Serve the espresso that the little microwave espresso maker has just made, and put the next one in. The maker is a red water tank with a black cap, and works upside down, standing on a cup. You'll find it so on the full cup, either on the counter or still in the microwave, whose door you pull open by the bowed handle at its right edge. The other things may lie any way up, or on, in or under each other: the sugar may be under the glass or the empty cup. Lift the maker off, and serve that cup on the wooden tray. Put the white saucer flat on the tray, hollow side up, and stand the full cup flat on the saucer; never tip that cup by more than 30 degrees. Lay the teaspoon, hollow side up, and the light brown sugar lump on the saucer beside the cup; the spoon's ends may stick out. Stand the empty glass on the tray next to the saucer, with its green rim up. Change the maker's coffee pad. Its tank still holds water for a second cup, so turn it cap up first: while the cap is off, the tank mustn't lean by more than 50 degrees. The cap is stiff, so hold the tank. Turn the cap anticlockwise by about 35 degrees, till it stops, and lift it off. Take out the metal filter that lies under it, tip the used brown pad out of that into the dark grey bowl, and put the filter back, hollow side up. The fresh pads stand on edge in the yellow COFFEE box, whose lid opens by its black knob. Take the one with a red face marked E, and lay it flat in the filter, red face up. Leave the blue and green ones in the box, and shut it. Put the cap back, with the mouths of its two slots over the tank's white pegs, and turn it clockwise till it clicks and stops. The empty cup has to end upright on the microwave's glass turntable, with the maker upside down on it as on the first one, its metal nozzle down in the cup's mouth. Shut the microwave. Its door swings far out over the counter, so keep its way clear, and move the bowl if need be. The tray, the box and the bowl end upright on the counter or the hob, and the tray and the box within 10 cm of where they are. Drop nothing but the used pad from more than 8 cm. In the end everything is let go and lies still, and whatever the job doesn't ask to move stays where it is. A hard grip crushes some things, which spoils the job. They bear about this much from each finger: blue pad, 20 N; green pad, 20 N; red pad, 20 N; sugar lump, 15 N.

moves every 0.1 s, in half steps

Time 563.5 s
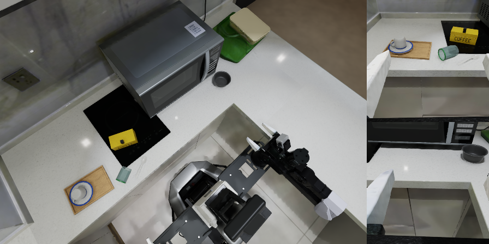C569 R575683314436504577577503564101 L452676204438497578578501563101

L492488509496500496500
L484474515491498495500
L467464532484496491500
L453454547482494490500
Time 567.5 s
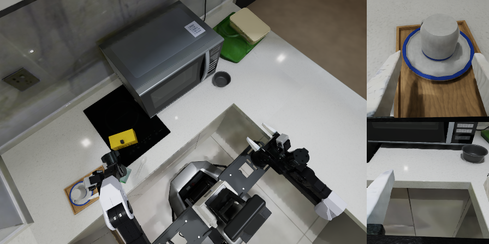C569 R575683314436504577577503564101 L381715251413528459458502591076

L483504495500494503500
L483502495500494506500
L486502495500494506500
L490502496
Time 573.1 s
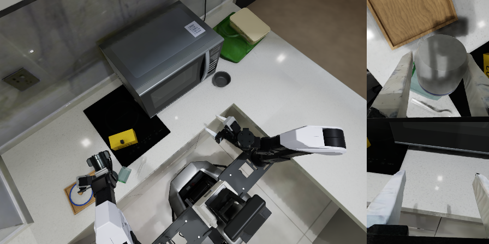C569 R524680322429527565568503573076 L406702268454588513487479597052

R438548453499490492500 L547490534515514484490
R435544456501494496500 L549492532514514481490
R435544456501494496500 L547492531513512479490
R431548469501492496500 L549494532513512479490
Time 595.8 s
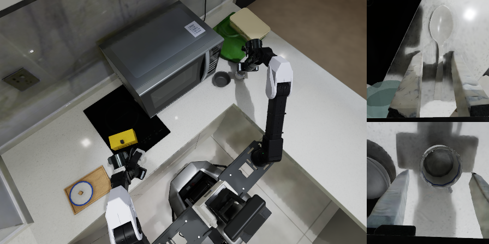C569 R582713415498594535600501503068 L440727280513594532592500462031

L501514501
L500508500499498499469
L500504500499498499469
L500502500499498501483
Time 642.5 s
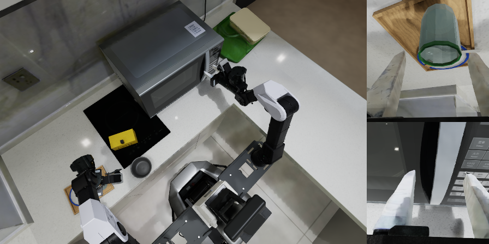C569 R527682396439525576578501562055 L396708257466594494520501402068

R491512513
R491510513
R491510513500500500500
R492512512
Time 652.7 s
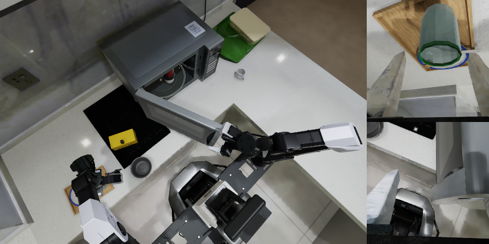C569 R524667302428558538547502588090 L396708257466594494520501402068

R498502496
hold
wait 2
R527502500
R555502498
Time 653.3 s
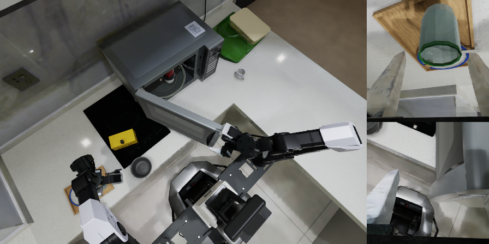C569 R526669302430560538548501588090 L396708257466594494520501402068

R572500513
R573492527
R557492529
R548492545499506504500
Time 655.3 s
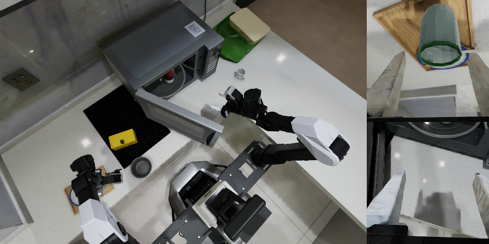C569 R529674348426541554559500581076 L396708257466594494520501402068

R456536541502506504500
R448538547505506507500
R464544529
R464546529500502500500
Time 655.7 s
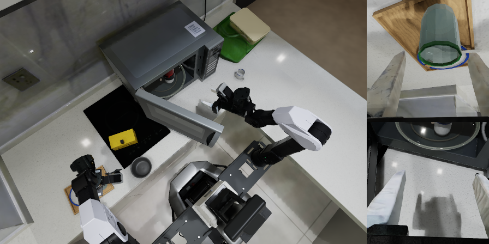C569 R521677356426535558562500579076 L396708257466594494520501402068

R456542538503504505500
R447544544505506507500
R461550532
R457546531501502501500
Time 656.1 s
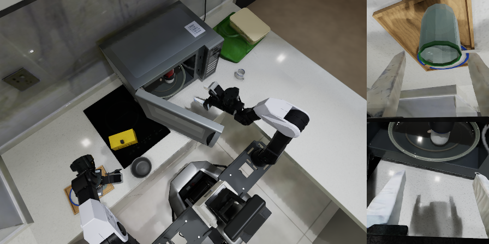C569 R513682363427529561564500577076 L396708257466594494520501402068

R451542537506504508500
R447544542508506509500
R461552529
R465544525500502503500
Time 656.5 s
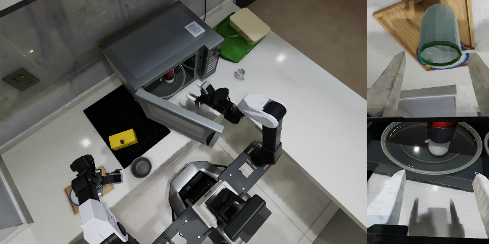C569 R504688370427522565566500575076 L396708257466594494520501402068

R470532525503504505500
R472528523504504504500
R477530517503502503500
R481524513
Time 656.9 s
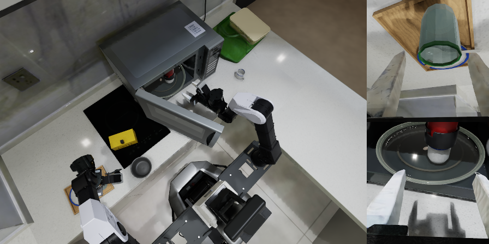C569 R499691374427516567568500573076 L396708257466594494520501402068

R485520511501502501500
R488514511
R489510509500502503500
R489510509502502504500
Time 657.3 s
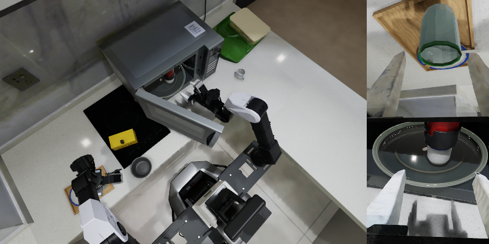C569 R497693376428514568569501573076 L396708257466594494520501402068

R489510509
R492510506
R497506503
hold
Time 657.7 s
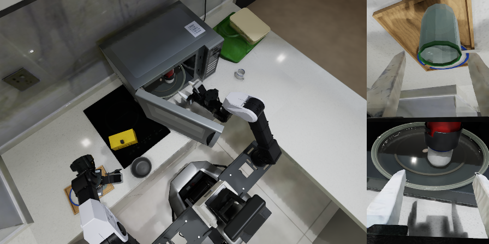C569 R496694377428513568569501573076 L396708257466594494520501402068

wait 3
R491506510499500499500
R483510519496500496500
R471516533491498489500
R463518545488498487500
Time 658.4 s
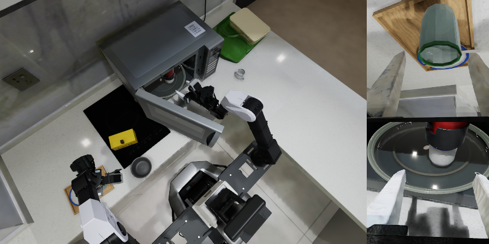C569 R491696380428521566568501573076 L396708257466594494520501402068

R460514548489498488500
R469514544491500489500
R474518536491500489500
R479516530493498493500
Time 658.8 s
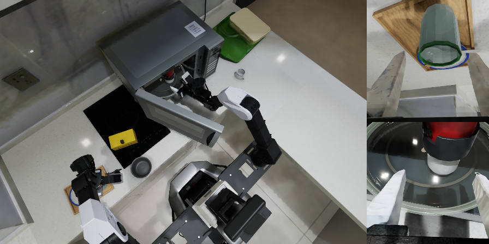C569 R484699387430530564568501574076 L396708257466594494520501402068

R484512524494498495500
R490512520496500496500
R491510516497500497500
R491510513497500497500
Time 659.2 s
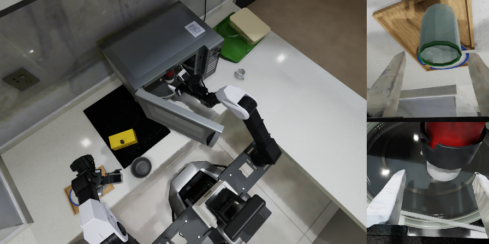C569 R481700390430533563567501574076 L396708257466594494520501402068

R492510515496500496500
R492508515
R492506515498498496500
R496506510
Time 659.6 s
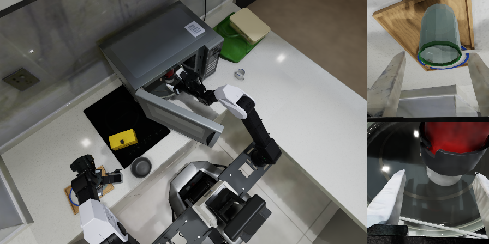C569 R479701392430536562567501574076 L396708257466594494520501402068

R500504506
R504502504
R503500503
R503500503
R504500504
R503500503
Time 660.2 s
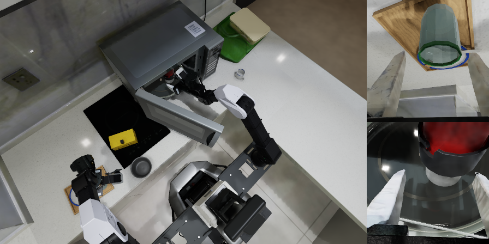C569 R480702393431537562567501575076 L396708257466594494520501402068

hold
hold
hold
R492506509
R484512518
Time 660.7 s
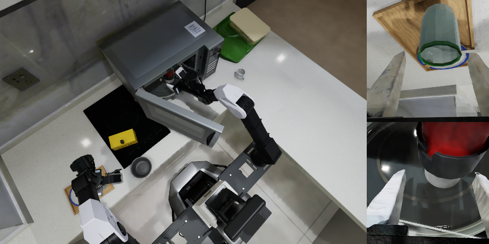C569 R479702394430536562567501575076 L396708257466594494520501402068

R488514516
R491520513
R490518515500502500500
R488514513
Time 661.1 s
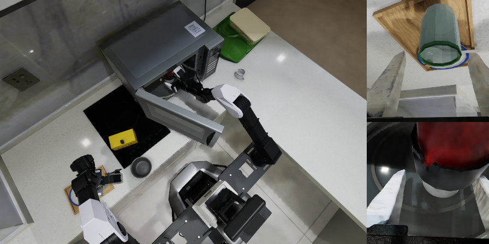C569 R476703397430536562567501575076 L396708257466594494520501402068

R489516512
R492516512
R492514512
R492514512
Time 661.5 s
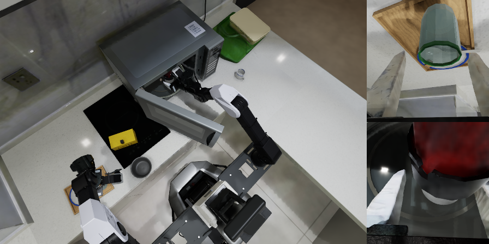C569 R474705399430536562567501574076 L396708257466594494520501402068

R494512510
R498508506497502500460
R500506503497502500460
R501502501500500500460
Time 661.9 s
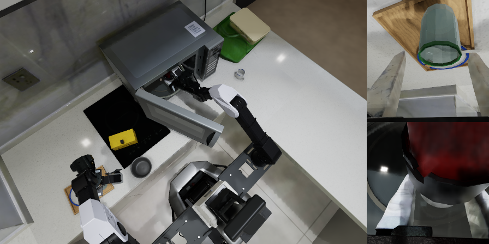C569 R474706399431537562567501574052 L396708257466594494520501402068

R500500500500500500460
R499500501500500500460
R499500501500500500460
hold
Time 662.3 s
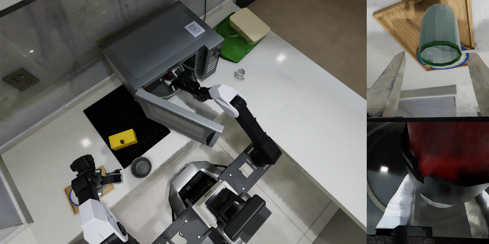C569 R474706400431537562567501574052 L396708257466594494520501402068

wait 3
R500488500
R500478500
R504470496
R509470490
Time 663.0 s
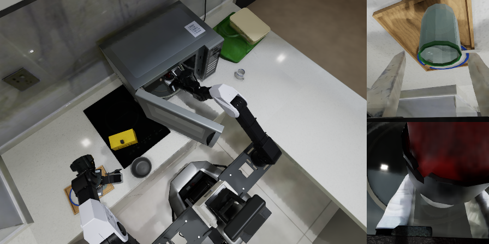C569 R474706399431539562567501574052 L396708257466594494520501402068

R520462475
R527454463
R534444453506500505490
R538436448507500507490
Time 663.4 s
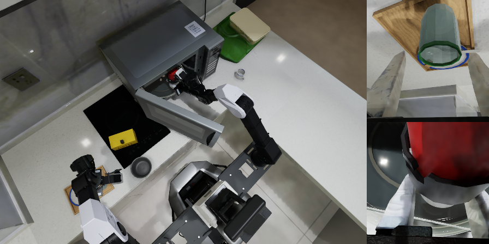C569 R482706392433542561568500574052 L396708257466594494520501402068

R538434442506500508490
R535434440508500509490
R522446460506500508490
R523456459506498508490
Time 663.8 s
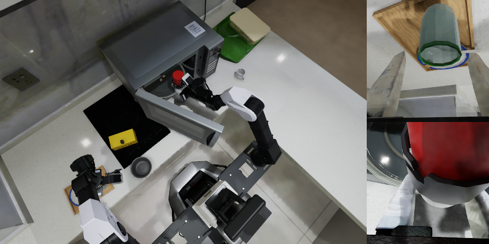C569 R489702383433541561568501574052 L396708257466594494520501402068

R531460450508500509490
R522466460506500505490
R521464458506498505490
R530462451506498508490
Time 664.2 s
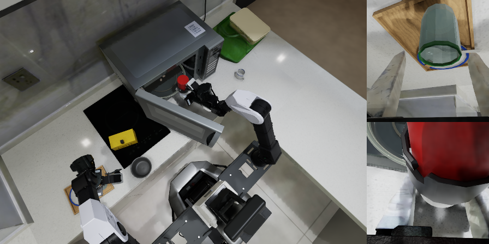C569 R495701375433541561568501574052 L396708257466594494520501402068

R523468462506500508490
R533472487505502507490
R553478504502506507490
R560484508499506507490
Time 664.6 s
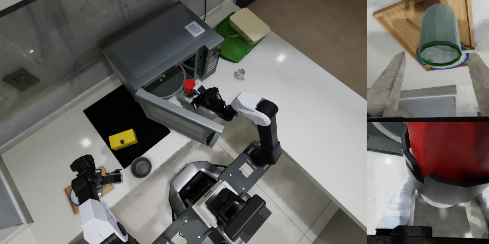C569 R504702371434543561569502573052 L396708257466594494520501402068

R560484526502508507490
R556484539502506507490
R561490549502508507490
R545488537505508507490
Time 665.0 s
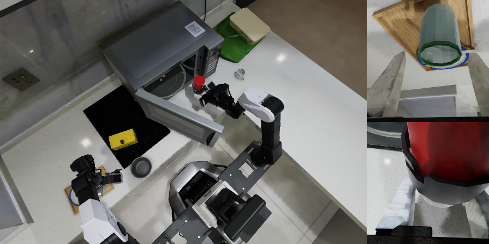C569 R515704377436543563572505569052 L396708257466594494520501402068

R542492537504506504490
R546498541504504504490
R557500550504508504490
R542498540504506501490
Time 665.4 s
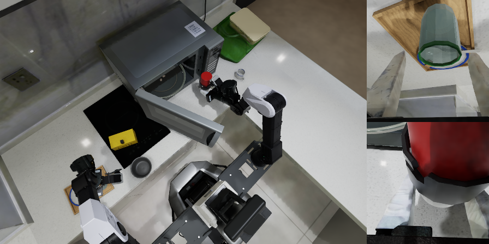C569 R524706384438543565574506567052 L396708257466594494520501402068

R541498539504506501490
R545498545504506504490
R556500555507506504490
R541496541507506504490
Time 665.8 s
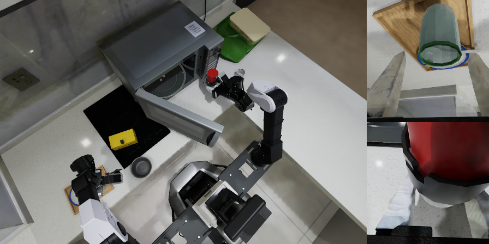C569 R533709391440543567576506565052 L396708257466594494520501402068

R541498541507506504490
R544500544509504502490
R556504555509508502490
R541500541506506502490
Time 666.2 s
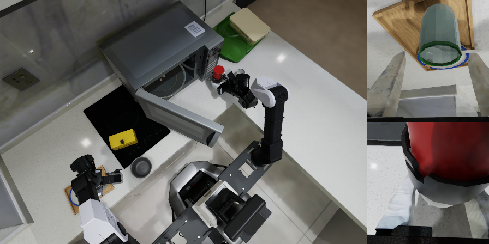C569 R542712398442542570578505562052 L396708257466594494520501402068

R538504542507506501490
R542510546510506501490
R548514548510506501490
R539510537507504501490
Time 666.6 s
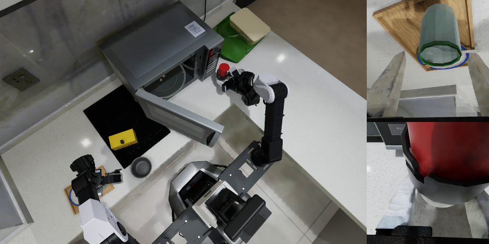C569 R550716405444541573580503560052 L396708257466594494520501402068

R523516526506504502490
R510516519507502501490
R504520514506500500490
R502516513
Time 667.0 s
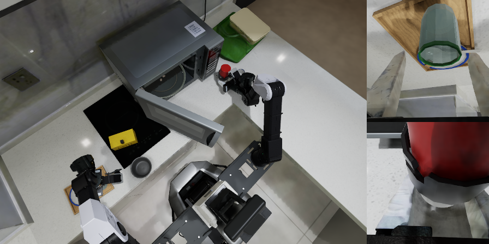C569 R553721408446541574581503558052 L396708257466594494520501402068

R504508514507500501490
R502502513507500501490
R502504510506502502490
R503508508
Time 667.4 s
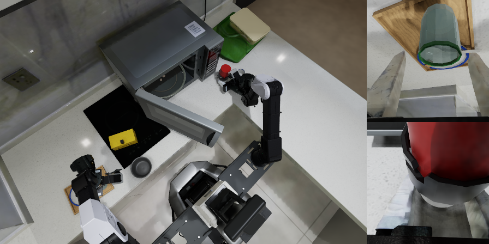C569 R553723409446538575581502558052 L396708257466594494520501402068

R505510507
R505510507
R503508503501500499520
R503506500500500497520
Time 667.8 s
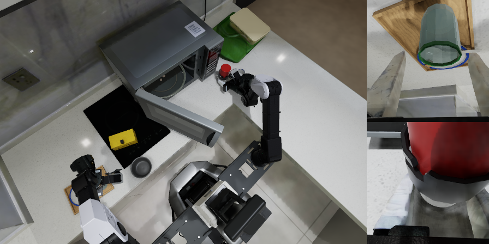C569 R554723410445536576581501558062 L396708257466594494520501402068

R503506500499502499516
hold
hold
hold
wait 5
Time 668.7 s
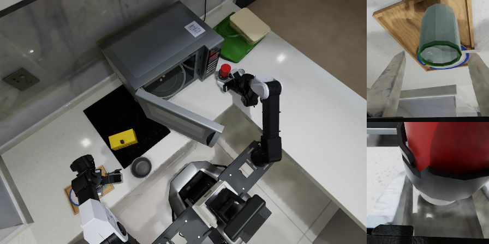C569 R554724410446537576582500558071 L396708257466594494520501402068

R510484482
R522466466
R538442445
R548414436503498500500
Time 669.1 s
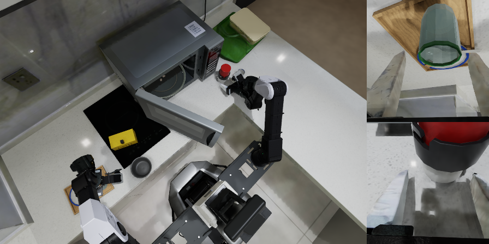C569 R559720402446540574581502558071 L396708257466594494520501402068

R535404421498496496500
R519398415495494493500
R497392409500490494507
R489390407502490494507
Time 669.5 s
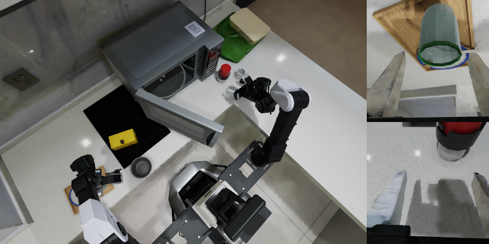C569 R562707385446548569579503561075 L396708257466594494520501402068

R481396403502490494508
R478398404504490496505
R475400401505490497510
R477402399505490497509
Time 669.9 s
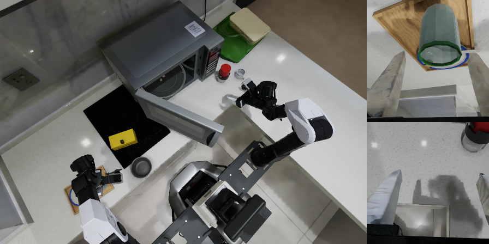C569 R559694366445555563576502565087 L396708257466594494520501402068

R477402399507488498505
R477400399510488501500
R477404397509488502500
R475410392507486501500
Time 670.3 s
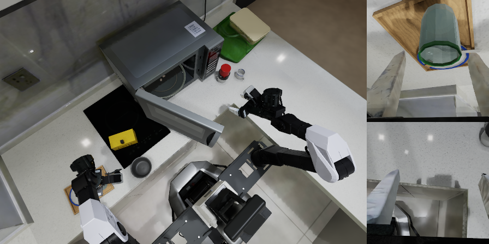C569 R555680347443558558572501569089 L396708257466594494520501402068

R477424405507484501500
R478438416506482502500
R481450425501484501500
R487466448501488501500
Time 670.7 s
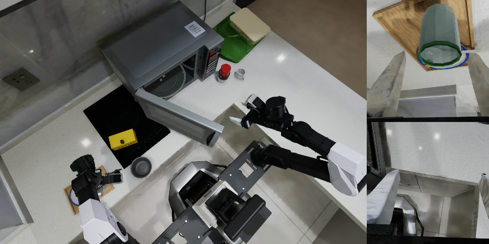C569 R552670332439558554566500575089 L396708257466594494520501402068

R480476447503490503500
R475488435499494501500
R474490445500488503500
R473492446501486501500
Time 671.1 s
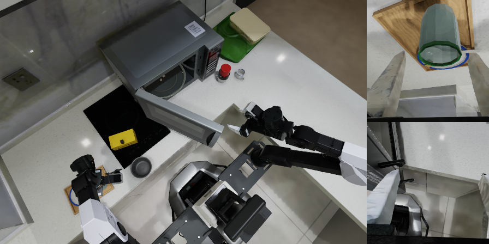C569 R548669323438558553566501575089 L396708257466594494520501402068

R475496446
R464496429501490501500
R463498424500488500500
R471502445500486497500
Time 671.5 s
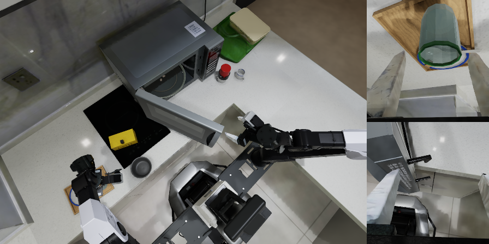C569 R544667313437556553566503575089 L396708257466594494520501402068

R468504458501488496500
R468502467
R468504467500494497500
R471506485501494496500
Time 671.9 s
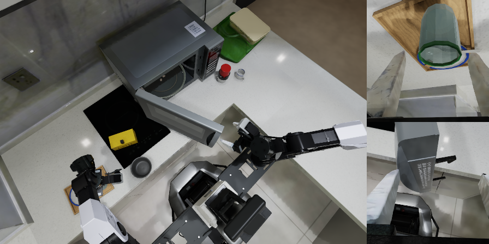C569 R539667308436557552564502577089 L396708257466594494520501402068

R475504502
R476502509
R484502510
R485502508
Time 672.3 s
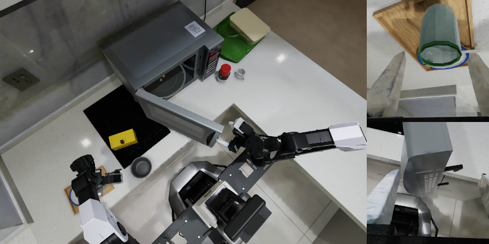C569 R535668309436557551563501578089 L396708257466594494520501402068

R485500508
R483500507
R485500508
R490500505
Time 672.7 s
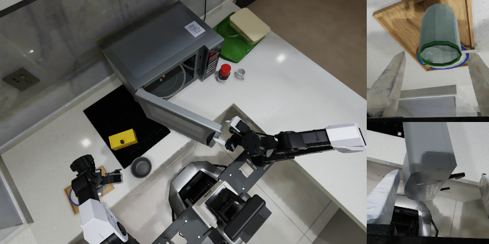C569 R532668310436557551563501578089 L396708257466594494520501402068

R496500502
hold
hold
R508498521499502501500
R520498544
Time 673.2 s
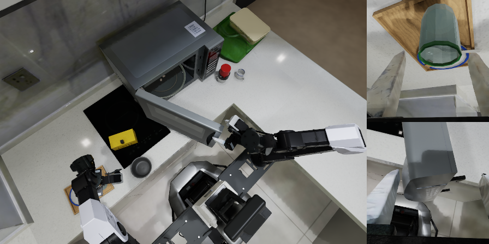C569 R532668312435558550561501579089 L396708257466594494520501402068

R535498566503512505500
R546498575506520508500
R547500574505518510500
R534498552503514508500
